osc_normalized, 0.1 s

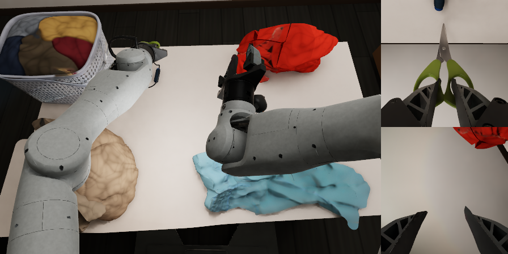R 565 -93 337, 99 -13 -6, 3 57 -82, 59. L 762 196 142, 83 0 -56, 0 100 0, 20. Camera 153 0 845, 39 6 -92, 2 -100 -6

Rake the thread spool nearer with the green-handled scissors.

[0.000, 0.000, 0.000, 0.000, 0.000, 0.000, -0.45, 0.000, 0.000, 0.000, 0.000, 0.000, 0.000, 1.00]
